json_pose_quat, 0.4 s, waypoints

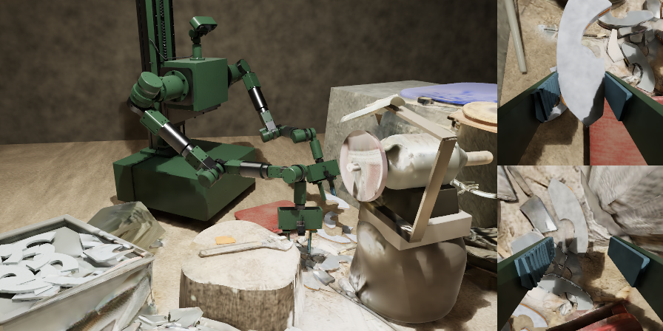R 704 -346 99, 8 -15 -99, -89 -46 0, 65. L 715 10 159, 40 -26 -88, -55 -83 0, 50. Base. Camera 1064 -1509 857, -41 85 -34, 90 44 0
{"right": {"position": [0.704, -0.346, 0.099], "rotation": [0.044, 0.851, -0.517, 0.074], "gripper": 0.065}, "left": {"position": [0.715, 0.010, 0.159], "rotation": [0.072, 0.928, -0.279, 0.237], "gripper": 0.050}, "base": [0.000, 0.000, 0.000]}

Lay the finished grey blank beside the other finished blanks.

{"right": {"position": [0.704, -0.350, 0.090], "rotation": [0.044, 0.852, -0.517, 0.073]}, "left": {"position": [0.767, 0.060, 0.098], "rotation": [0.041, 0.955, -0.173, 0.238], "gripper": 0.008}}
